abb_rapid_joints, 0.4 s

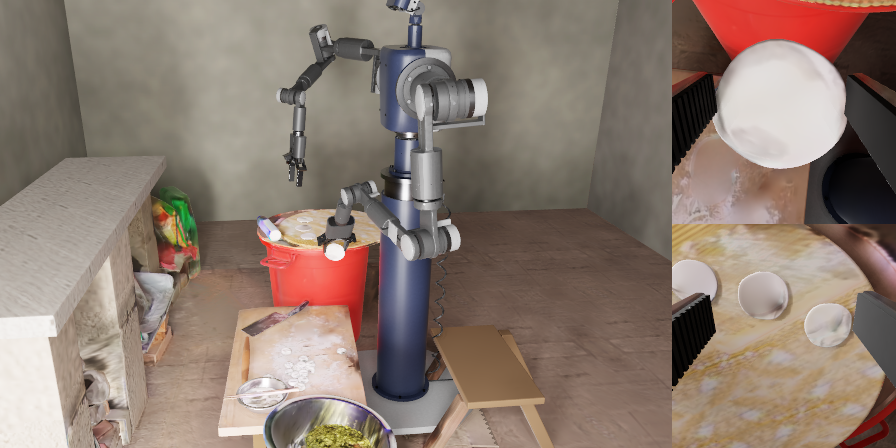R joints 4 37 -25 -109 81 64 40, 357 -415 433, 9 3 -100, 33 -95 0, 72. L joints -86 -88 163 -105 -5 63 13, 237 -79 284, 5 -63 -78, -99 -10 2, 66. Camera 439 1839 1084, -10 -93 -34, -99 11 0
T_ROB_R: MoveAbsJ [3.7,37.4,-25.5,-109.4,80.7,63.9,39.7], vmax, fine, tool0;
T_ROB_R: g_MoveTo 72.4;
T_ROB_L: MoveAbsJ [-85.6,-87.8,163.2,-104.6,-5.4,63.3,12.7], vmax, fine, tool0;
T_ROB_L: g_MoveTo 66.3;

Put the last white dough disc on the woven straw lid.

T_ROB_R: g_MoveTo 74.5;
T_ROB_L: MoveAbsJ [-82.1,-102.8,162.2,-94.0,-0.5,63.0,16.9], vmax, fine, tool0;
T_ROB_L: g_MoveTo 63.6;
